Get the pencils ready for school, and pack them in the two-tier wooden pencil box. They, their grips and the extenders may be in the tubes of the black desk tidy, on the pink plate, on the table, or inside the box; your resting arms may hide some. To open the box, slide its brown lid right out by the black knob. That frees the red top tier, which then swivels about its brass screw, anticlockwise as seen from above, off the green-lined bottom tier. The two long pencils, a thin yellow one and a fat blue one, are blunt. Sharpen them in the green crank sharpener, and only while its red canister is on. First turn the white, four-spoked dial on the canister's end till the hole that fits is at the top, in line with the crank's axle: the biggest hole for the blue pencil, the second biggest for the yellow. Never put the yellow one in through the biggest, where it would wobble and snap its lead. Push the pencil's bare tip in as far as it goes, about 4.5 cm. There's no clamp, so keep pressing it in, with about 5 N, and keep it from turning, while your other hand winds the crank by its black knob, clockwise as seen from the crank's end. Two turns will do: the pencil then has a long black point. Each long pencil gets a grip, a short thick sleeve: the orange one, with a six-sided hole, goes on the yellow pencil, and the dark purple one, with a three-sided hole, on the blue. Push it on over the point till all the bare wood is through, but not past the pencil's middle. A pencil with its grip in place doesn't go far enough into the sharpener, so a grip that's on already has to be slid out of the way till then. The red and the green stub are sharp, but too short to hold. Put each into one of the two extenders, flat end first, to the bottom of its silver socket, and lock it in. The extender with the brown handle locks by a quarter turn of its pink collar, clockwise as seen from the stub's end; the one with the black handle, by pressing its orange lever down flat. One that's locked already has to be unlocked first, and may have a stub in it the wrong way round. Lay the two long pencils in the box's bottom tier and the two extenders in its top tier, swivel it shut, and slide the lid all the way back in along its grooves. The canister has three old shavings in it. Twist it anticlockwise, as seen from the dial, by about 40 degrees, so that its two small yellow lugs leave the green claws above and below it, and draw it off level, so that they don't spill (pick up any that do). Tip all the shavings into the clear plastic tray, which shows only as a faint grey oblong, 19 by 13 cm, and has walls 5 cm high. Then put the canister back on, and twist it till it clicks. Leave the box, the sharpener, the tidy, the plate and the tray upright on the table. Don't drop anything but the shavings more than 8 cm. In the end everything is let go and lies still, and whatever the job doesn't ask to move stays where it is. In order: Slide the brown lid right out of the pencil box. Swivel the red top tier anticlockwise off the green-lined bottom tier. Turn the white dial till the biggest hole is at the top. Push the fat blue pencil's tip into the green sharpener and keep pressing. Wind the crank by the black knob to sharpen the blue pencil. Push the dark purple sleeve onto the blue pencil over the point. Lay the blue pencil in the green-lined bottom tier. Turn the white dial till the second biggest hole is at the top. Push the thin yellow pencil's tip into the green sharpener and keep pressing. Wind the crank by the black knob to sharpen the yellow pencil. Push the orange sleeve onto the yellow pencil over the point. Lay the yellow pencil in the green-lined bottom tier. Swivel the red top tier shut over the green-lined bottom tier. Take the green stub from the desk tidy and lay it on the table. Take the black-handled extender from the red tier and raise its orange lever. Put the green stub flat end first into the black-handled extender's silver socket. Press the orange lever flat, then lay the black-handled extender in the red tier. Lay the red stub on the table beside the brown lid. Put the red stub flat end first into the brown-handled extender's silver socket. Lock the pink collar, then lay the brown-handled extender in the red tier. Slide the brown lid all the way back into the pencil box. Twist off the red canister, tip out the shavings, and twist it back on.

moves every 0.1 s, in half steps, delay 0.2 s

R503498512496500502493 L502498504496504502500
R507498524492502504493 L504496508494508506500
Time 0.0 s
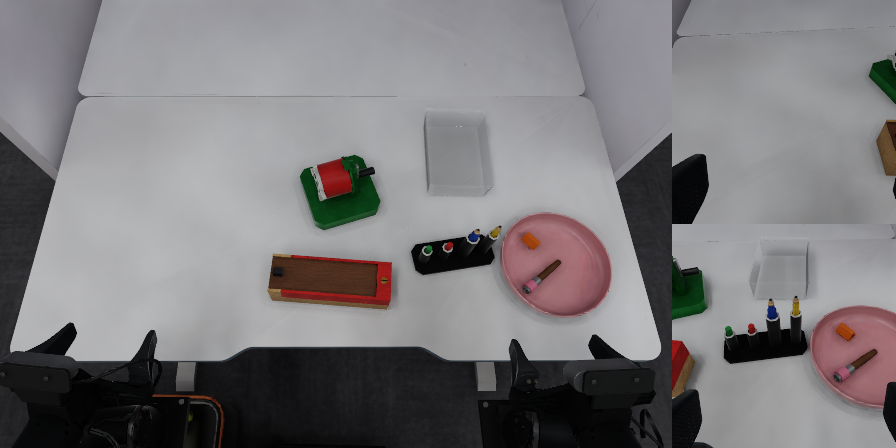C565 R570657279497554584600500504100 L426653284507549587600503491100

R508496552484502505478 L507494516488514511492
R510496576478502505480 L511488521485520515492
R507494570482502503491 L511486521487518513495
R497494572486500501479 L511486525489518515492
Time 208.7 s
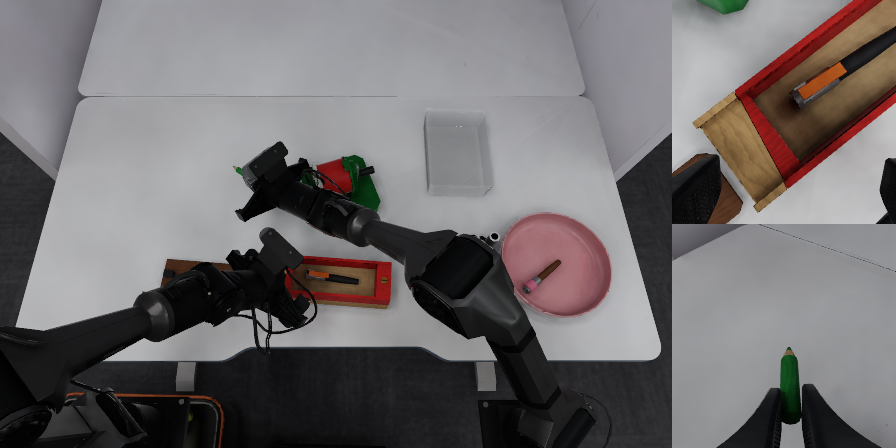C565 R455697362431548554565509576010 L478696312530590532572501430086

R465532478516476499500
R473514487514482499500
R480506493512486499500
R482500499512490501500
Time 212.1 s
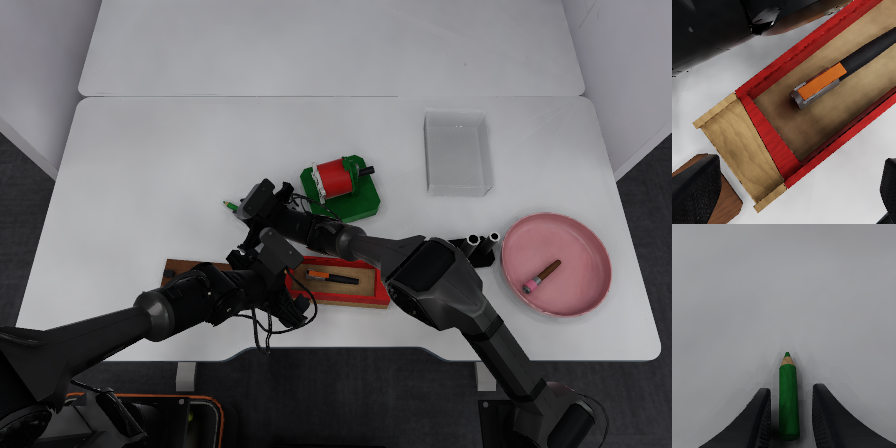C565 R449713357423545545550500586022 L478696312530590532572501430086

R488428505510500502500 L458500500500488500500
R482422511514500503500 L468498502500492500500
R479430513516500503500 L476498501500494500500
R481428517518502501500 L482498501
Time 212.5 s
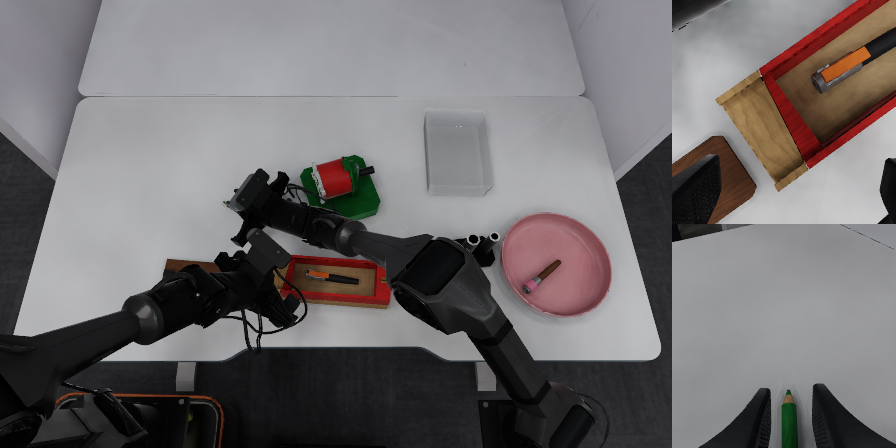C565 R447701358422542547550496587022 L472696312528590533575501434086

R485424519522504501500 L486500499
R487422521522506499500 L490500496
R501420520524508493500 L490500496
R513420519521508487500 L490500496
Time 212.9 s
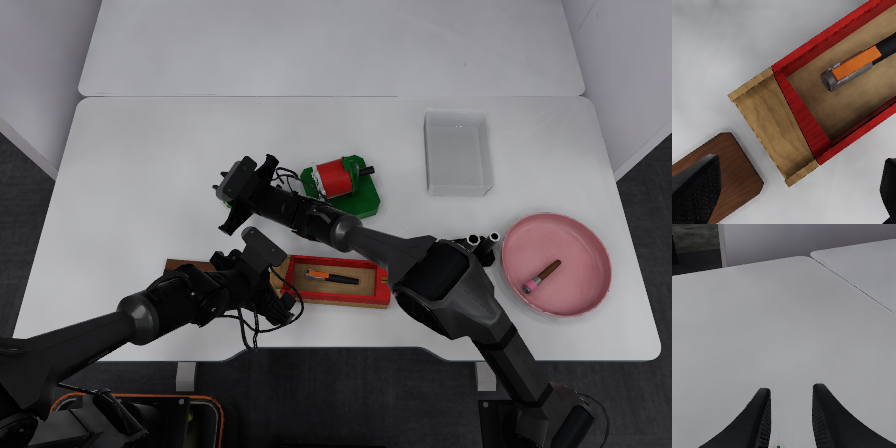C565 R443689361422535552550485585022 L471696312528590534576501435086

R517432517517508487500 L490500496
R541446512513508479500 L492502496
R560460507509508470500 L496502498
R578490492500502462500
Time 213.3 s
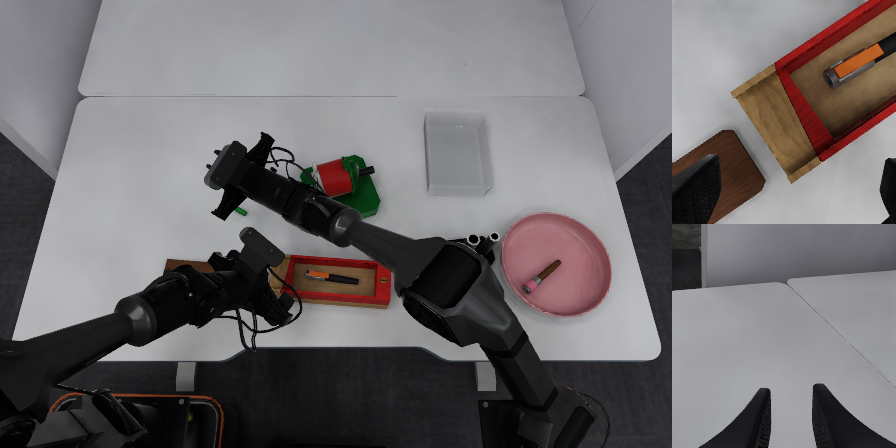C565 R445676364427534559551472581022 L470696312528590534576501435086

R587518480490500460500
R571532483489500471500
R569544477485496473500
R569548469481492475500
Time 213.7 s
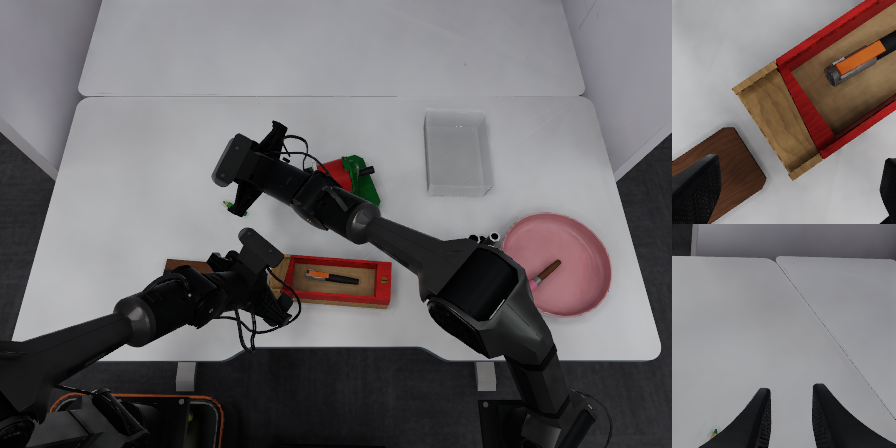C565 R456672360434547559545462581022 L470696312528590534576501435086

R570548465481492475500
R570550459481492479500
R570552455479492481500
R568552453479492481500
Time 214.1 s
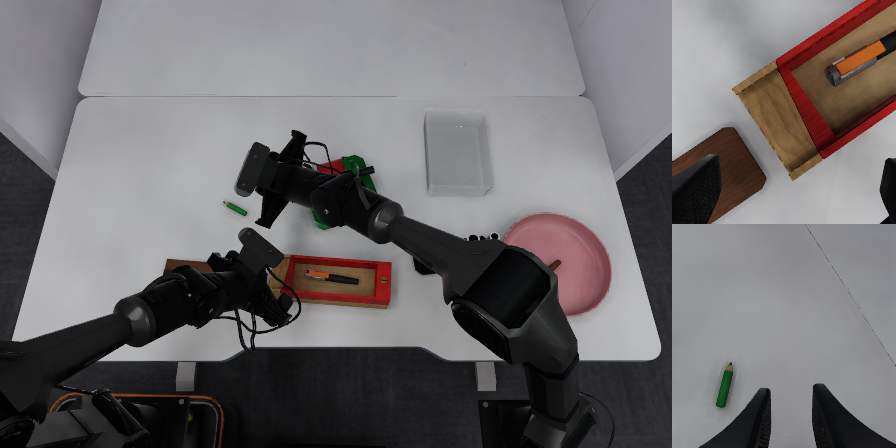C565 R466677355439560551535463586022 L470696312528590534576501435086

R568552449477492483500
R565550445477492485500
R565550443477492487500
R565550439475492487500
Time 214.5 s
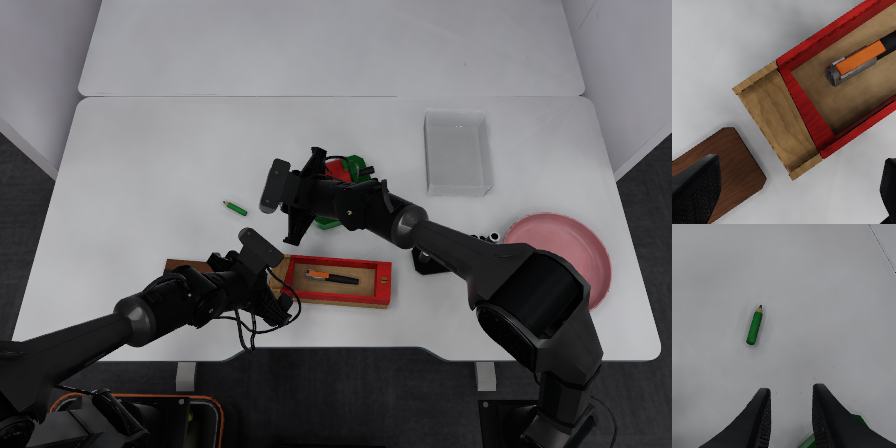C565 R477683346442571541527469591022 L470696312528590534576501435086

R565550437475492489500
R563548437475494489500
R561546435476494491500
R561544433476496493500
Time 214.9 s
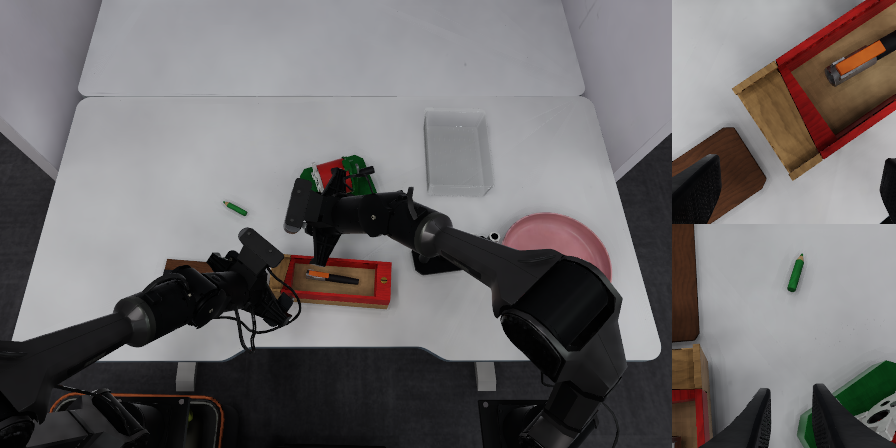C565 R487689336445578530520478595022 L470696312528590534576501435086

R559544433476496493500
R542532454482498495500
R536528458484498497500
R534526458484500497500
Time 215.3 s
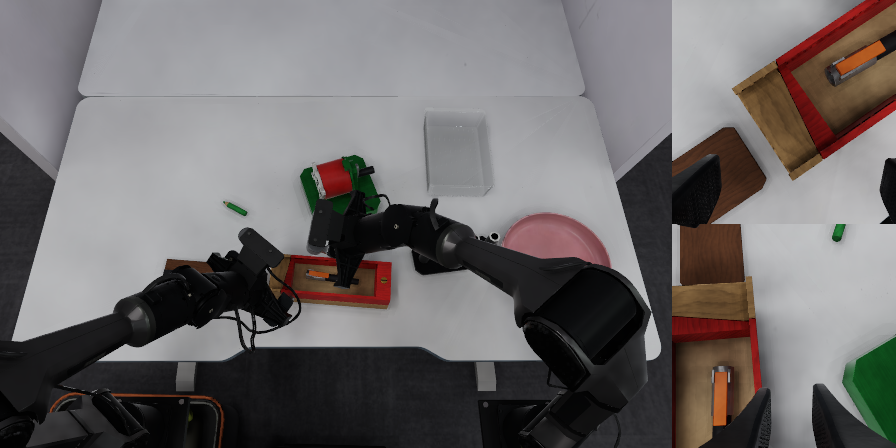C565 R495694327448583519517488598022 L470696312528590534576501435086

R536528456484500497500
R532528460484500497500
R526524467486500497500
R523520473488500499500
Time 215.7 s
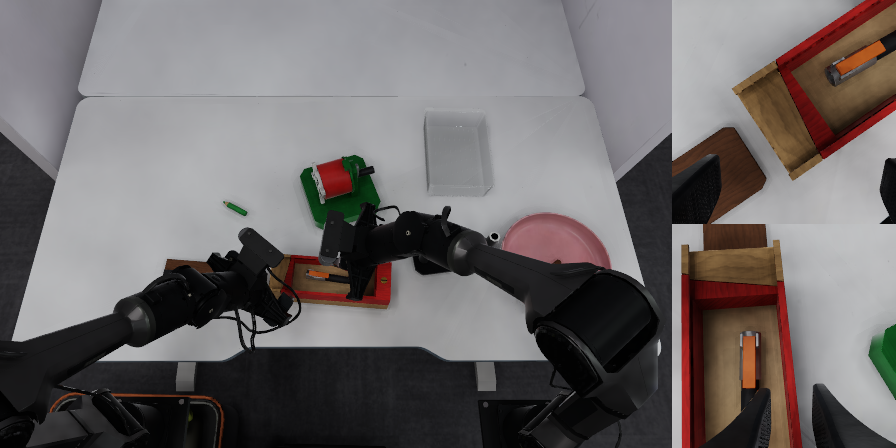C565 R500696322449585515516492598022 L470696312528590534576501435086

R519518477490500498500
R519516477490500498500
R517516477490502498500
R519518477490502498500
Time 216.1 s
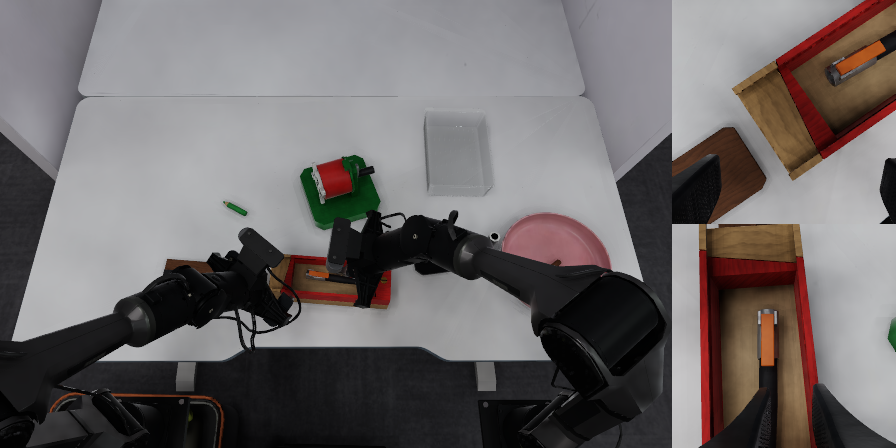C565 R502698319449585512515495599022 L470696312528590534576501435086

R519518477490502498500
R515516481490502498500
R509512486492502498500
R507510488492502498500
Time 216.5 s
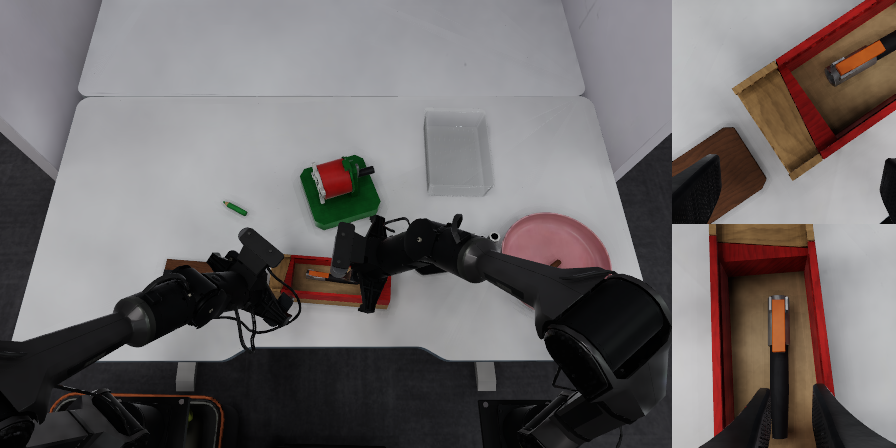C565 R504699317450586510515497599022 L470696312528590534576501435086

R508510490492502498500
R508510490494502498500
R508510492494500498500
R508510492
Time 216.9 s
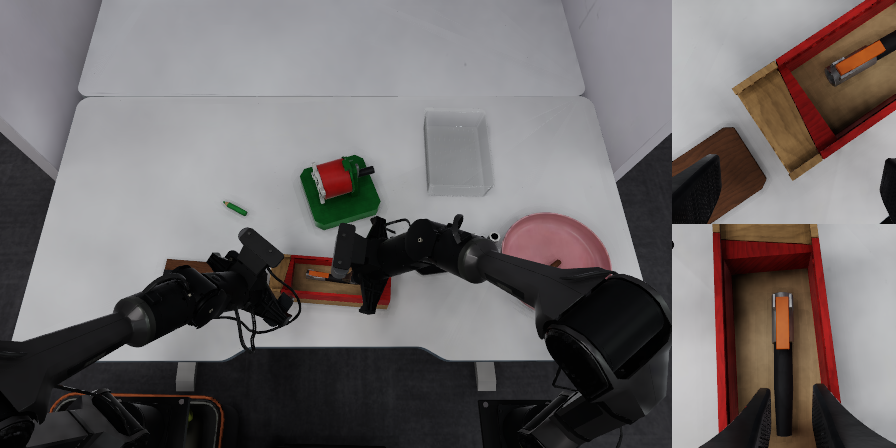C565 R504699317450586510515498599022 L470696312528590534576501435086

R506508494
R504506496
R502504498
R502504500
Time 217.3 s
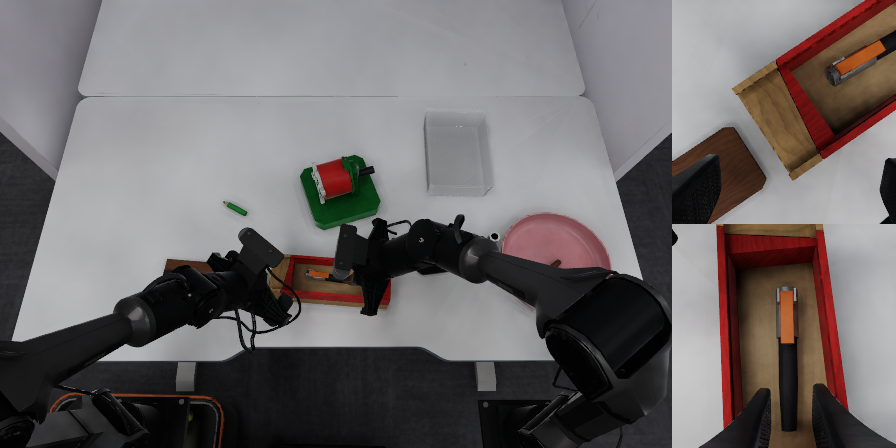C565 R504699316450586508515499599022 L470696312528590534576501435086

R502504500
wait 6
R498506498
R498514498
R498522498
R496526500
R496524502
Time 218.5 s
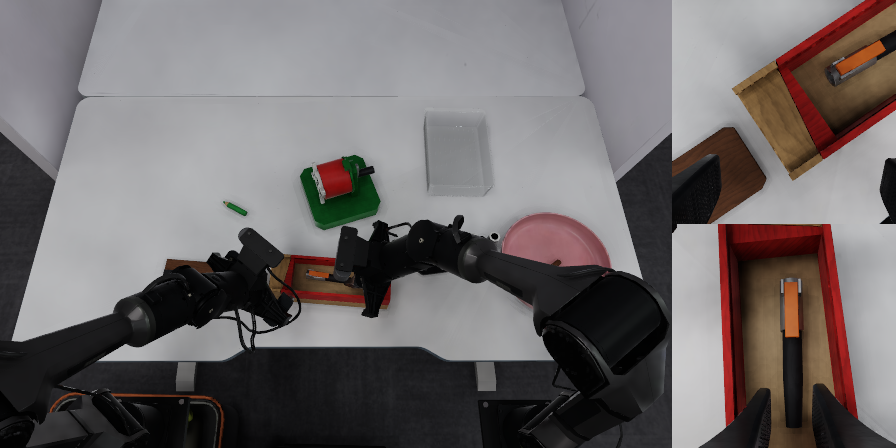C565 R505702315451587506514501599022 L470696312528590534576501435086

R496520504
R496516506
R496514506
R496512504
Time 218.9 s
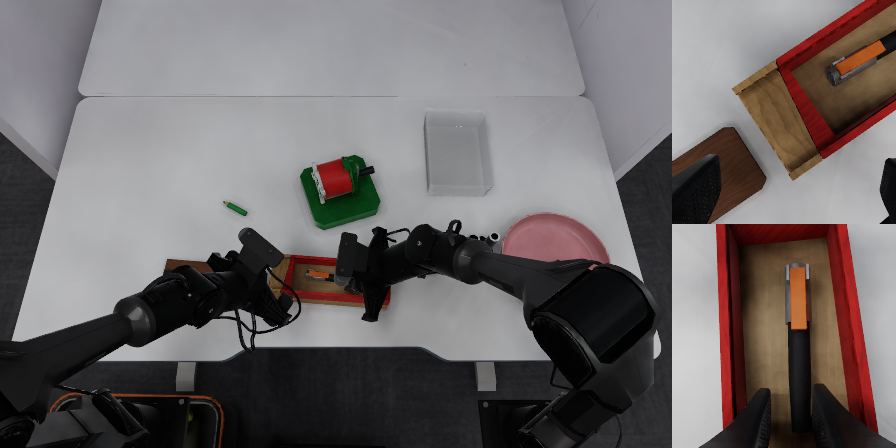C565 R505706314451587506514502599022 L470696312528590534576501435086

R496512504
R498510504
R498506504
R498504502
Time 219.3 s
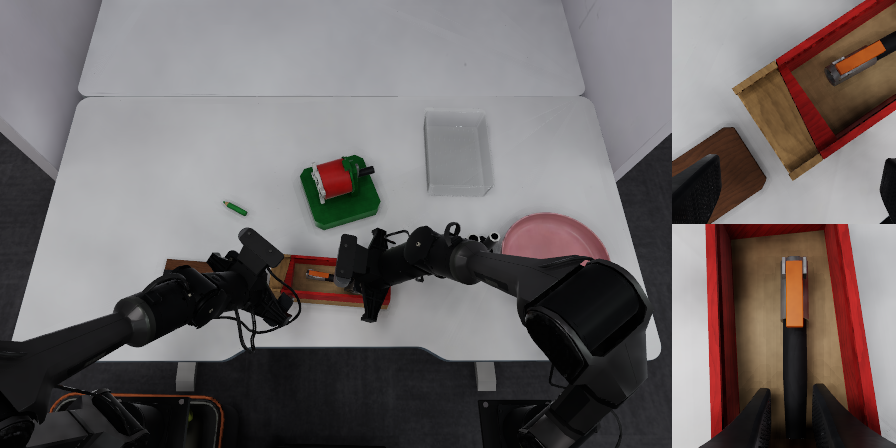C565 R505708315451587507515500599022 L470696312528590534576501435086

R498502500500500498478
R498502500500500498478
R498502502500500500489
R500502502502500500489
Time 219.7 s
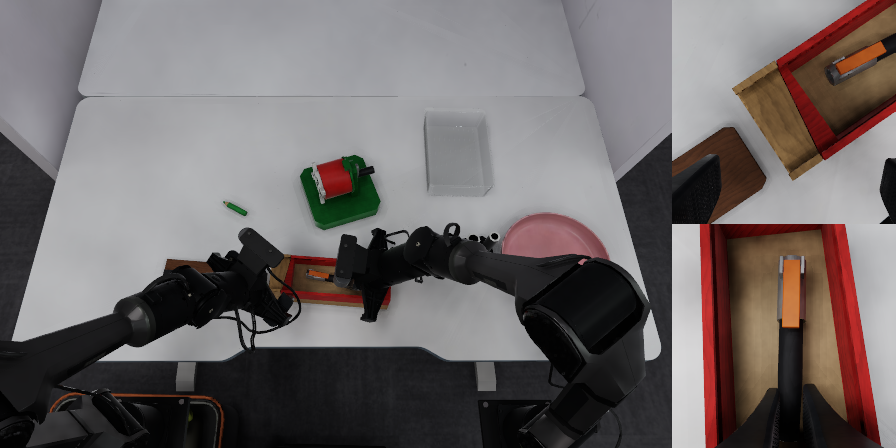C565 R505708315451587507516501599011 L470696312528590534576501435086

R500502502502500500489
hold
hold
hold
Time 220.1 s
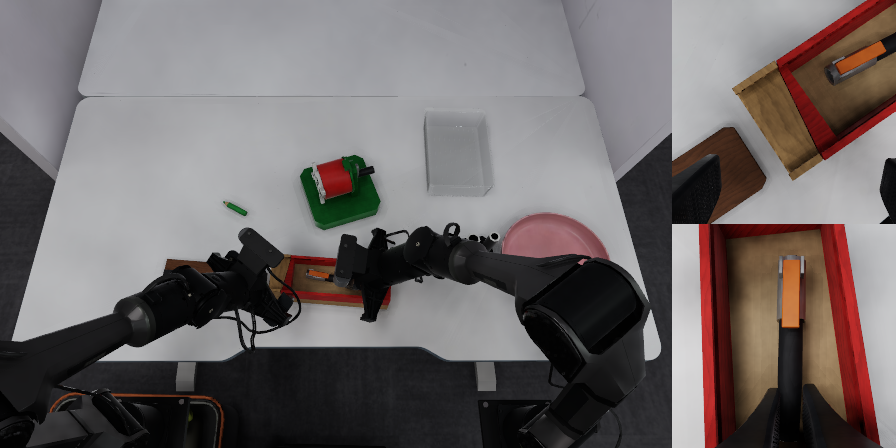C565 R505708315451587507515500599011 L470696312528590534576501435086

hold
R500494500
R500488500
R500470498
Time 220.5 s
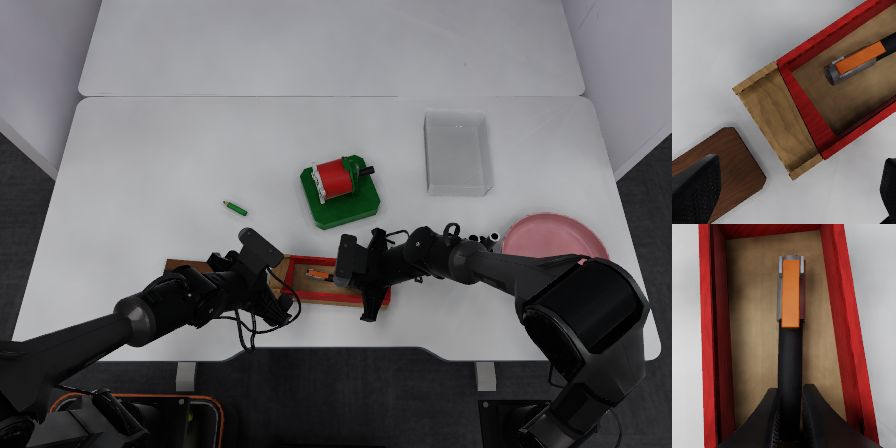C565 R505708315450587507515500599011 L470696312528590534576501435086

R500452500
R498436502502498500490
R492426506504498500490
R491422522514498497490 L508496502502504498500
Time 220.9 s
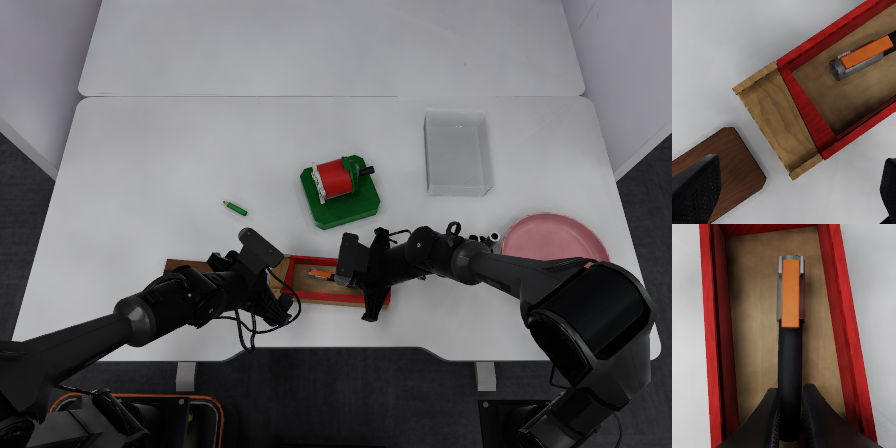C565 R506705315452587507517501599011 L470696312528590534576501435086

R492420536522498495490 L516494503506508498500
R495420554530500495490 L528490509510518498494
R497422568536502492490 L541484516516524495494
R499434558530502495490 L541484516516524495500
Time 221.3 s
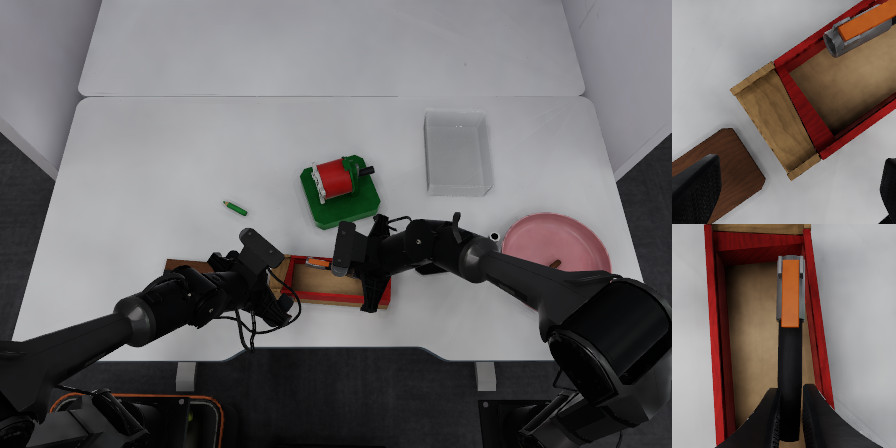C565 R505695319455588514516493598011 L471696312529590534574502433084

R503436566534506494490 L547484520520524495492
R508436576538508496490 L551482522522526495492
R505440572536508498490 L547484520520524495500
R506436576538506500490 L547480524522526497492
